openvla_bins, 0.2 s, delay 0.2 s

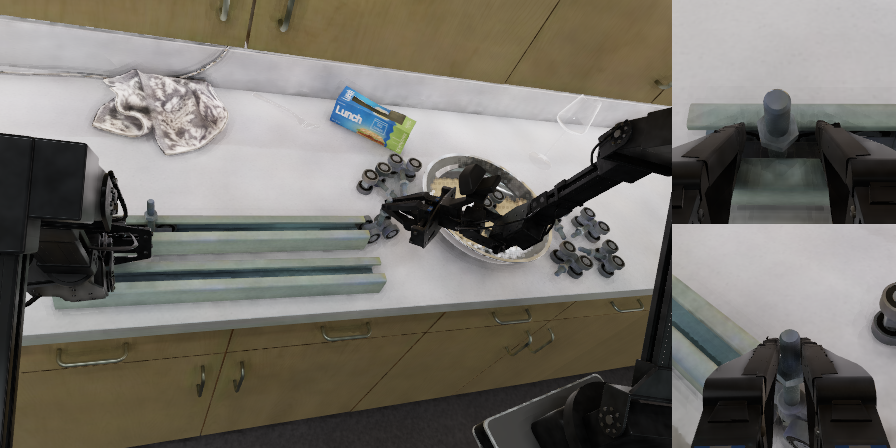R 101 -36 917, -85 -28 44, 52 -54 66, 11. L -370 1 752, -36 -35 86, 92 0 39, 40. Camera 710, 30 -61 -73

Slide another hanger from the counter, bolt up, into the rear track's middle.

120 130 125 122 139 141 0 128 128 128 128 127 128 156
